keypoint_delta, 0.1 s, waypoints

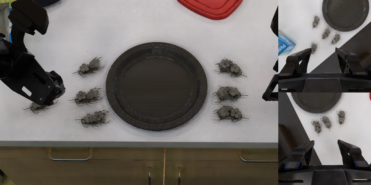R 228 727 418, -41 89 18, 43 1 90, 66. L -198 693 409, 31 88 36, 75 1 -67, 65. Camera 852, -3 88 48, 100 4 0

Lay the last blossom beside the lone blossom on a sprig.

R500500501499501495502500503 L482508493502501497492503499
